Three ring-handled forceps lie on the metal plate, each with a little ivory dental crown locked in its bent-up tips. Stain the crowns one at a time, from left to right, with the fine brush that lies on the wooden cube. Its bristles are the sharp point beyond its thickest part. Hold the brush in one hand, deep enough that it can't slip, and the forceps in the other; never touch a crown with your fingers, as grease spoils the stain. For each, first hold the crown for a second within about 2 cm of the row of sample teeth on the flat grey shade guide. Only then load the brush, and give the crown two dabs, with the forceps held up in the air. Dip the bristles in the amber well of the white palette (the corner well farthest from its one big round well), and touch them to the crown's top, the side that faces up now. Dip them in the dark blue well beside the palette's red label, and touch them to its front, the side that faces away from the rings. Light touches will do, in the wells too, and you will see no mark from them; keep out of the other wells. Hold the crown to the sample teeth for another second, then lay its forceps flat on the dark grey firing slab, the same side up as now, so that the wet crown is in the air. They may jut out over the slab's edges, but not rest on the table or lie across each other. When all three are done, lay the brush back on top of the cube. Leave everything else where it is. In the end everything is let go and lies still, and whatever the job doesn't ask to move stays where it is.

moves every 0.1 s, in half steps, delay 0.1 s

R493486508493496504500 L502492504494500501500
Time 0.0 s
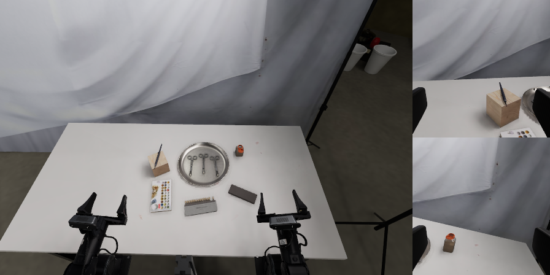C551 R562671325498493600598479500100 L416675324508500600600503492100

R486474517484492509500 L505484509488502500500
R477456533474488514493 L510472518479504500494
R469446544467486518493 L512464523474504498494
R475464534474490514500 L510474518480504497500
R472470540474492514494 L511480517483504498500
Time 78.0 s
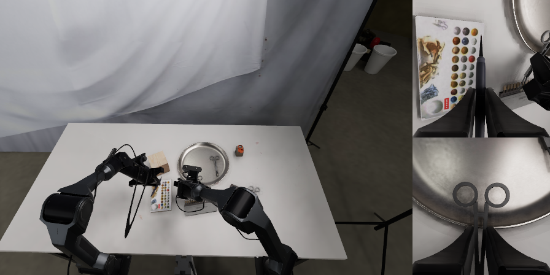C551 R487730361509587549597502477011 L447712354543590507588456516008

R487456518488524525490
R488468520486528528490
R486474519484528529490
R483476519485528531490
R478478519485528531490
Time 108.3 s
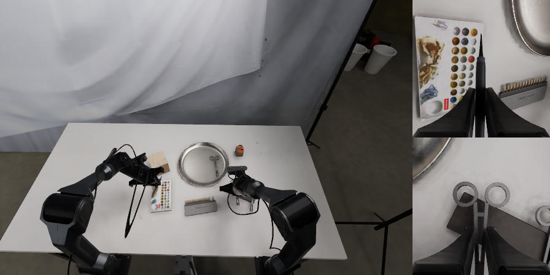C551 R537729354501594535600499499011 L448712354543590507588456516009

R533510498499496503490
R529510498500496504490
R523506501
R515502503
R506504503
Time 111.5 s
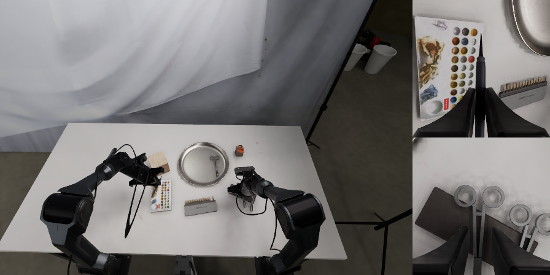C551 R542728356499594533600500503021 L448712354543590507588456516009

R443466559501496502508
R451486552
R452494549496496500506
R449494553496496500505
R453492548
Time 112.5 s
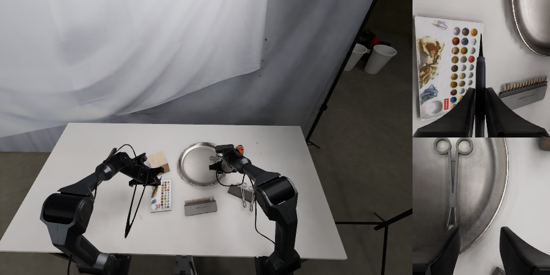C551 R523724380497594533600500508039 L448712354543590507588456516009

R464492531
R471492525
R477492517
R481492515496498502500
R482492512
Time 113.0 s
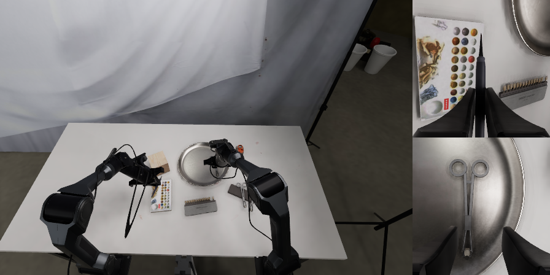C551 R518724386498595532600499509042 L448712354543590507588456516009

R483492511
R484492509
R484492509498496501500
R482492510
R487492505
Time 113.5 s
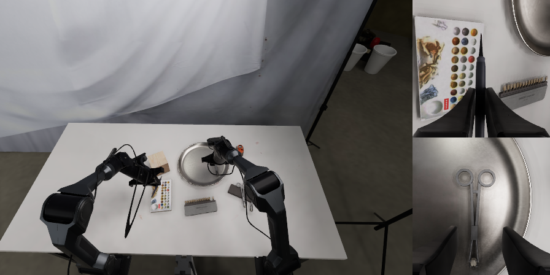C551 R515724389497595531600500510042 L448712354543590507588456516009

R491492500
R494492497
R494490497
R495490498
R495492498
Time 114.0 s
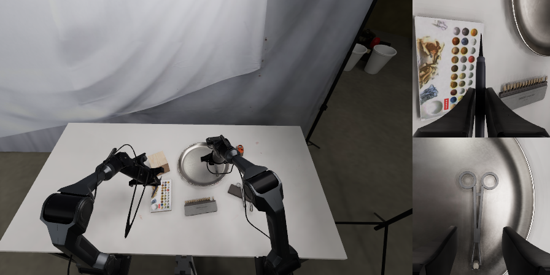C551 R515724389497595530599500510042 L448712354543590507588456516009

R496494500
R497494499
R500494500
R500496500
R501496502
R501496502
R501496502
R501496502
R501516511503502501500
R501536518
R501534518
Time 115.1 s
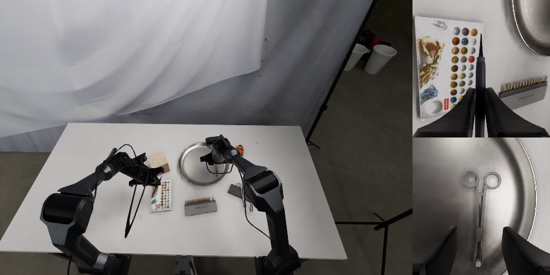C551 R514725389496595530599500511042 L448712354543590507588456516009

R499544519503502501487
R502544520503504501487
R503544521503504501492
R504542520
R505536518
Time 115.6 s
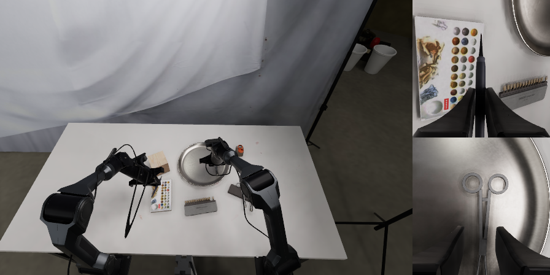C551 R513731391496595530599501511029 L448712354543590507588456516009

R506524515
R506522515
R506522515
R507526517
R506528515
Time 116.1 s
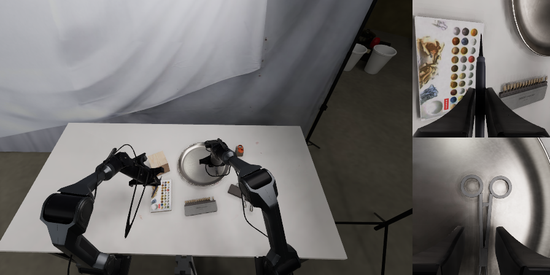C551 R513734392496595530599501511029 L448712354543590507588456516009

R506526515
R507520512
R508514510
R508512510
R508510510
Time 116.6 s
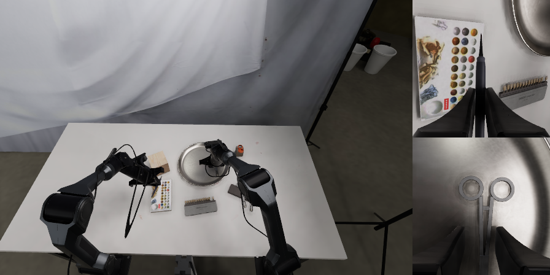C551 R513736393496595530599501511029 L448712354543590507588456516009

R508510510
R507510508
R505506504
hold
hold
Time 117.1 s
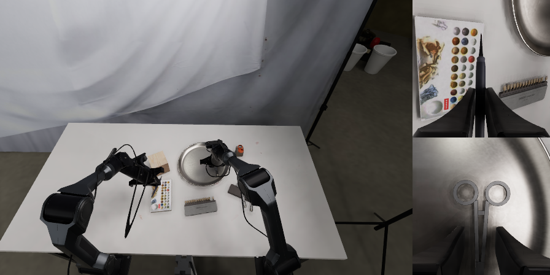C551 R513737394496595531600501510029 L448712354543590507588456516009

hold
hold
R499502498500500500471
R500502500500500500471
R501502497500500500486
R501502497500500500490
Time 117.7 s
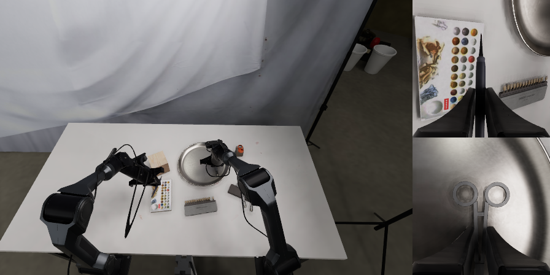C551 R513737394496595532600501510011 L448712354543590507588456516009

R501502497500500500490
R501502497500500500490
R500482496
R500462496
R502446495
R500432496
R497444499
R496460500
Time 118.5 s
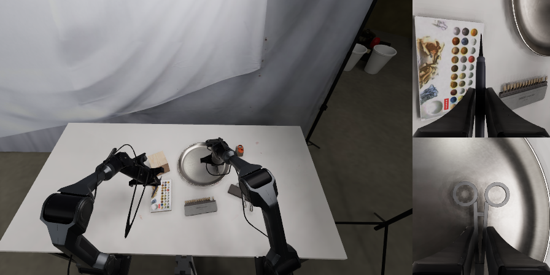C551 R514731394497595532600500509011 L448712354543590507588456516009

R495474498
R495480498
R495480498
R495480498
R496482500
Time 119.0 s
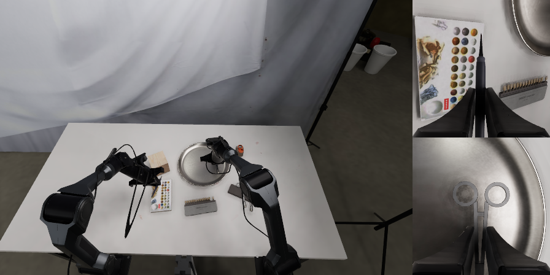C551 R514730393497595531600500509011 L448712354543590507588456516009

R496486502
R496492502
hold
hold
hold
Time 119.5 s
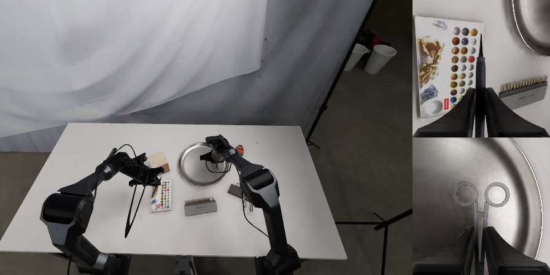C551 R514728394496595532600501509011 L448712354543590507588456516009

hold
R484500484503504501490
R470500466507508501490
R455500447512514500490
R444500439514516501490
R450500445514516501490
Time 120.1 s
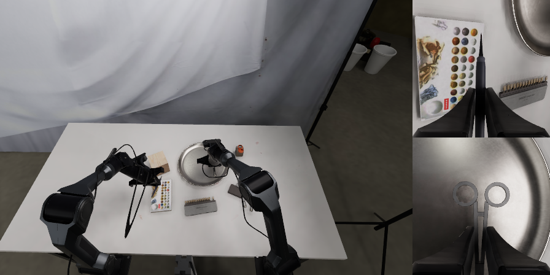C551 R508728386499594535600500503011 L448712354543590507588456516009

R452498446514518501490
R454500441514520501490
R459500445512518500490
R455500443512518500490
R455500443513518500490
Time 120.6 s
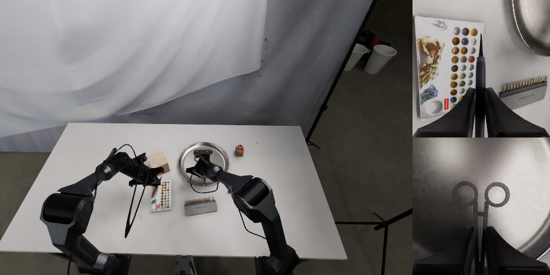C551 R498727374503590543600500492011 L448712354543590507588456516009

R464502442512518498490
R482504462508514498490
R490508469505512497490
R495514473505510497490
R495516473504510495490
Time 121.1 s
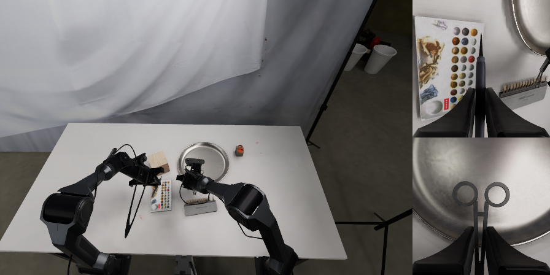C551 R490726366506587548598502483011 L448712354543590507588456516009

R493518474504508495490
R495520478503506494490
R501522486502506495490
R507526492499504494490
R509530495
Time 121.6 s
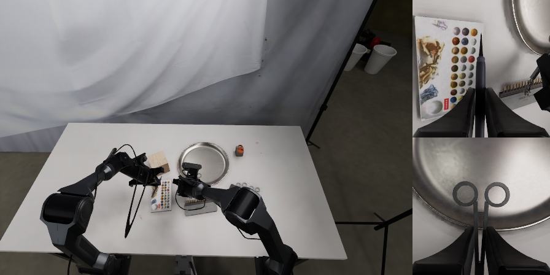C551 R487727362507586550598503479011 L448712354543590507588456516009

R510532497
R508532498500500496490
R506528499
R505524497
R504522498
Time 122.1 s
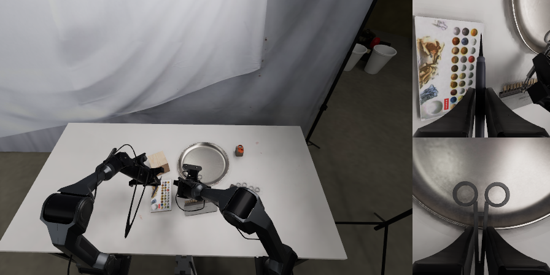C551 R488730362509586550598502478011 L448712354543590507588456516009

R504520498
R504518498
R504518498
R504518498
R504514498
R504508498
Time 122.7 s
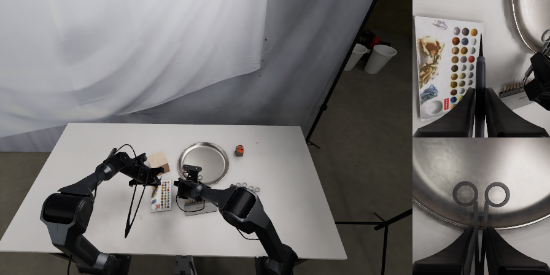C551 R488732362510586550598501479011 L448712354543590507588456516009

R502504499
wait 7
R500488500
R502478499
R499462503497506504490
R496446509497510511490
R489444513493518520490
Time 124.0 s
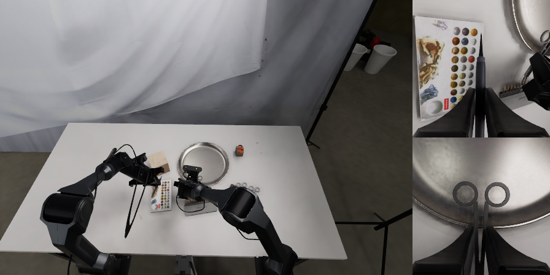C551 R487730361509587548597502478011 L448712354543590507588456516009

R487452518489524526490
R486464519486528528490
R485470518484530529490
R482472517485530531490
R482478517485528531490
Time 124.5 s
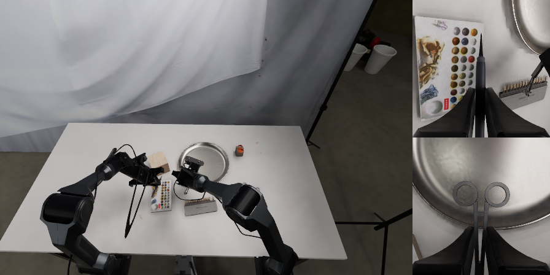C551 R483723365499591541590519460011 L448712354543590507588456516009

R480482518485528531490
R477482520485528531490
R478482519485528531490 L513512500496498502492
R478482519485528531490 L526524502492498502492
R485484515487524526490 L529536503490498503492
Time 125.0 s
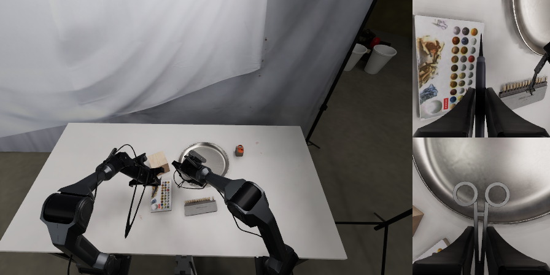C551 R478721368487593533576531443011 L449714353543590504588457518009

R488486511490518519490 L528538505492500502492
R491490509493512513490 L521530509
R493490508494508510490 L517524511498498501492
R497492506496508509490 L516516512
R498492505497506506490 L513514511
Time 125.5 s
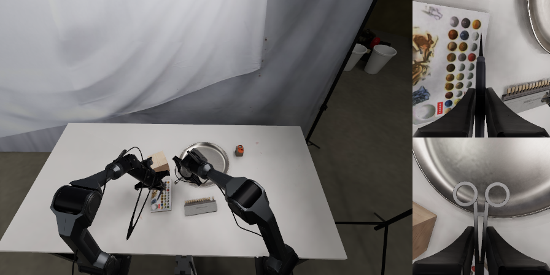C551 R477720369482594530568534435011 L452721353541591499589460521009

R500492504 L510514510
R498492505 L508514510
R498492505 L508516507
R499492503 L506516503
R501496502 L505512502
